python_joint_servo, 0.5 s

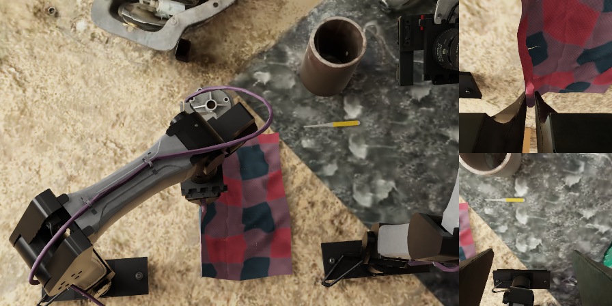R joints -11 86 111 -88 -4 -9, 273 -325 316, 47 -2 -88, -1 -100 1, 87. L joints -54 94 74 -72 0 -55, 129 52 117, -1 3 -100, 2 -100 -3, 9. Camera -48 16 1095, 26 -2 -97, -8 -100 0
right.servo_j([-0.188, 1.494, 1.940, -1.535, -0.073, -0.164])
right.gripper.move(0.087)
left.servo_j([-0.943, 1.638, 1.287, -1.252, -0.003, -0.966])
left.gripper.move(0.009)

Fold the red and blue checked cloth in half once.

left.servo_j([-0.941, 1.636, 1.332, -1.271, 0.000, -0.964])
left.gripper.move(0.000)
